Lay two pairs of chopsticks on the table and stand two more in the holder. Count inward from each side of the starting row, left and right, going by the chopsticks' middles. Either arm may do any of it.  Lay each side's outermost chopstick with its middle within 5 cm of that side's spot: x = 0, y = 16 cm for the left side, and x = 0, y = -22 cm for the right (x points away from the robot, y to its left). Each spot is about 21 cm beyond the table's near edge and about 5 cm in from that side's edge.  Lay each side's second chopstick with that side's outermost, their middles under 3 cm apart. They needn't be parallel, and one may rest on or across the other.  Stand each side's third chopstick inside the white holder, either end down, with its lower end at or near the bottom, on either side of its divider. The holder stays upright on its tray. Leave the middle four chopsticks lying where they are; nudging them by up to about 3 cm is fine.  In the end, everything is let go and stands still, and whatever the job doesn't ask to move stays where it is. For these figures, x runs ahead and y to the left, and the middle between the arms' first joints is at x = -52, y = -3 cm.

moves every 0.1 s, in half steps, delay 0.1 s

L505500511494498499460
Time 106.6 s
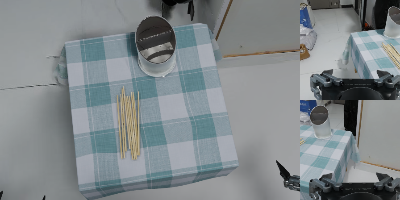C571 R590744298471558576592496538103e601704151 L421742274505556582600503492104e453706130

L511500524490498501460
L526494550486498500460e338448508
L536494563480496499460e220366529
L541510541476502501460e242358544
L552522537472502500462e270378598
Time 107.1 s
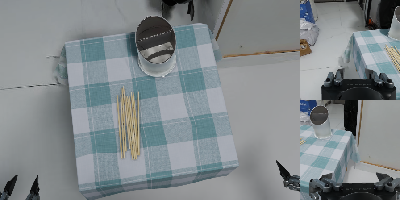C571 R590744298471558576592496538103e601704151 L424740284501565576600501497035e425697138

L557520543473502503477e311416637
L554508549479502503490
L550504553482500502500
L549506559484500500500e398428685
L543506560484500502500e439480664
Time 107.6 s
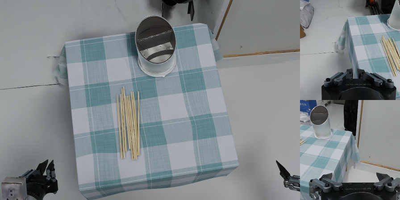C571 R590744298471558576592496538103e601704151 L439745296502579561600499499013e390685170

L531514554481498506500
L552514565482496500500e512590641
L561512576482498498500e514564659
L555518573482498502500e521544656
L550520569484498502500
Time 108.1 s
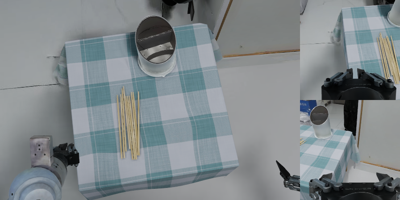C571 R590744298471558576592496538103e601704151 L447750306499588547600500503013e386691201

L547524560484498500500
L527516538490498499500e517500573
L526520534490498501500e517492571
L534532535484496502500
L549538540480496499500
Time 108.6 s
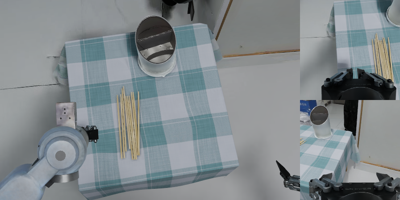C571 R590744298471558576592496538103e601704151 L456756317497594535600501505013e393696225

L548542534482496500500e544500586
L547544530482496500500e538488579
L541544523482496502500
L524526517490496501500
L519526508494496499500e512480534
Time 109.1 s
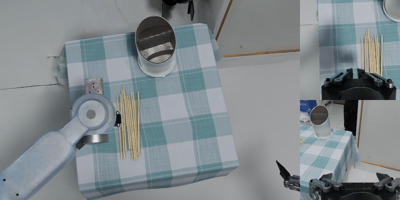C571 R590744298471558576592496538103e601704151 L469767323497598519600502508013e404698245

L517530506494498499500e508472533
L517530506494500503500
L515524506494498501500
L514520504e507476525
L508516503496498499500e499464526
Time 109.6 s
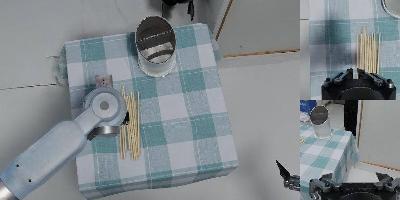C571 R590744298471558576592496538103e601704151 L474774324498599514600501510013e407695251

L500510502
L501510504
L506512503e500474516
L506514501e499464520
L500510502
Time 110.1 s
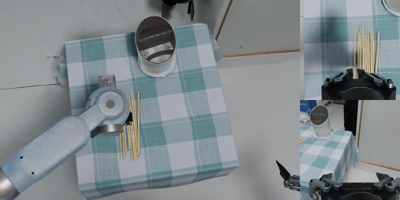C571 R590744298471558576592496538103e601704151 L475777325497599513600501510013e407689255

L498506502
Le500480512
Le500480512
L498498504
hold
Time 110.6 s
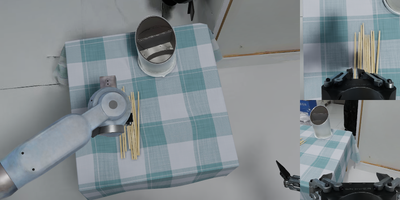C571 R590744298471558576592496538103e601704151 L474778325497599513600502510013e407685257

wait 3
L501504496
L501506492
L499508492e499474510
L499508494e498468514
L492504501
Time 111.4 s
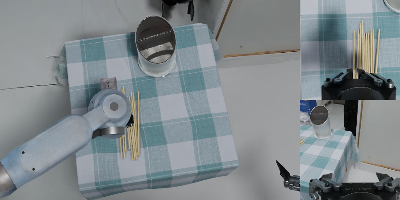C571 R590744298471558576592496538103e601704151 L475779324497599513599501510013e407683258

L496506499
L498508500
L498510500e503482510
L500510498e504478513
L496506501
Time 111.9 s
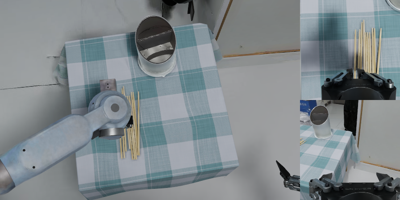C571 R590744298471558576592496538103e601704151 L475781324497599513599501510013e407680259

L498506502
L500508500
L500510500
L500510498e505492509
L500510498e505490509
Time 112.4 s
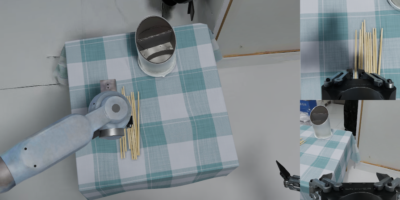C571 R590744298471558576592496538103e601704151 L475782324497599514599501510013e407679261

L500500500
L500500500
hold
hold
hold
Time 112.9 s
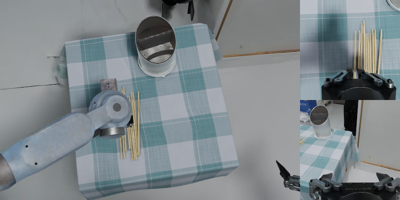C571 R590744298471558576592496538103e601704151 L475782325497599514599502510013e408677261

hold
L501502496500500500495
L501502492500500500495
L501502494500500500493
L499502496500500500495
L498492498
L498484498
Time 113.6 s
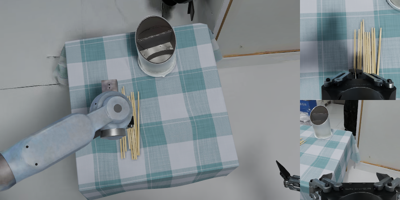C571 R590744298471558576592496538103e601704151 L475782323497599513600502510004e407677261

L500470500
L500458502500500500504
L499470504
L499488506
L498498500
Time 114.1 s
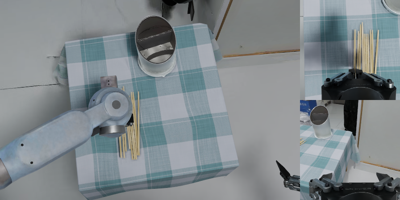C571 R590744298471558576592496538103e601704151 L475776324497599513600502510004e406674261

hold
L479498503500496500500
L463498507500492500500
L440500513502490500500
L432504516502492498500
L425506517500492500500
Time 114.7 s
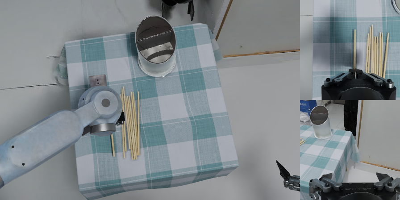C571 R590744298471558576592496538103e601704151 L467776325496599513599502514004e403674258

L446504511500492500500
L458506511502494500500
L460508511502496500500
L461512507500494500500
L467512504
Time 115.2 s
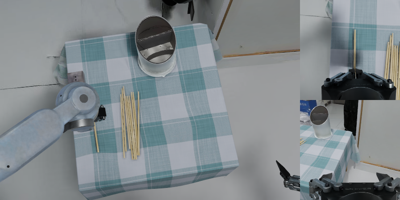C571 R590744298471558576592496538103e601704151 L455778328496599513598501519004e399673254

L473510503
L477506503500498500500
L482506502e498486502
L484506502500496502500e498484504
L486500502
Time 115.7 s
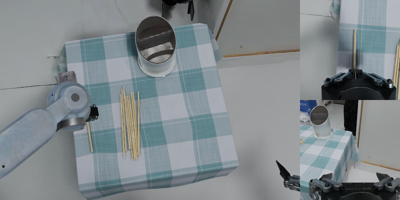C571 R590744298471558576592496538103e601704151 L450780328496599513598501521004e398672253

L494504503
L498508502
L496512501
L498508500500500498514
L500504500500500500509e501486506
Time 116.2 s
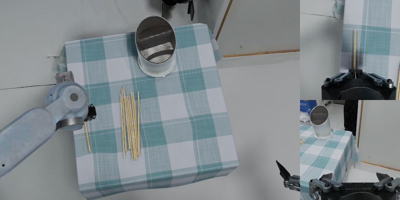C571 R590744298471558576592496538103e601704151 L449782329496599513598502522006e398671253

L498500500500500500506e501484506
L498498504
hold
hold
hold
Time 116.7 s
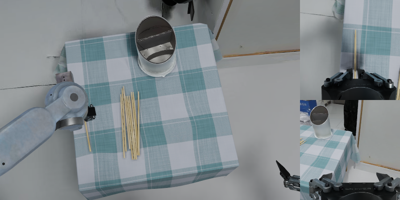C571 R590744298471558576592496538103e601704151 L448782329495599513598502522013e398669254

hold
L502490500
L502480498
L529468494500506500500
L554464491502510500500
L549474494502510500500
L551490492500508498500
